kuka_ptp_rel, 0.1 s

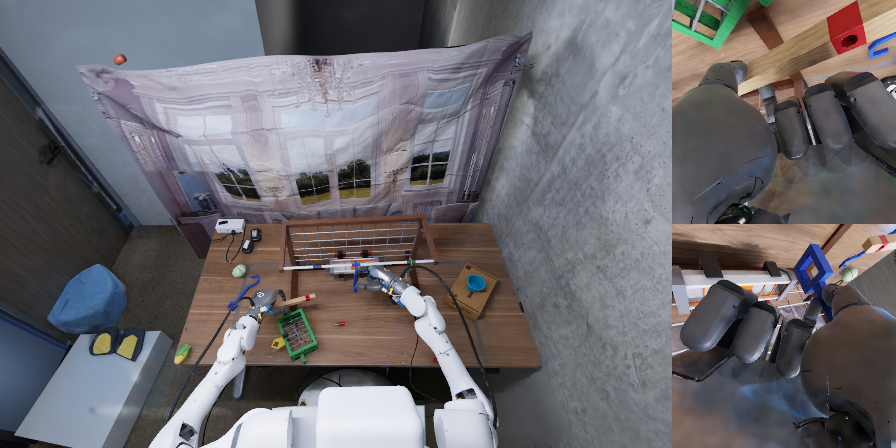R joints -52 -27 -15 -114 -22 -9 33, 540 -12 212, -2 71 -70, -100 -1 2, 7, tips -43 -158 226, -45 -173 228, -17 -147 130, 6 -146 128, 25 -145 122. L joints 81 60 -1 -121 20 14 -9, 491 275 131, 13 -22 -97, 95 29 7, 16, tips -75 152 217, -76 177 217, -37 148 124, -17 150 124, 3 154 118. Camera -89 39 1346, 63 2 -77, 0 -100 -3

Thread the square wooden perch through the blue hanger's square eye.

R: GRIP(0.0)
L: PTP_REL {A1 -1.86, A2 -0.01, A3 1.63, A4 -0.25, A5 0.35, A6 0.23, A7 -0.76}
L: GRIP(0.0)
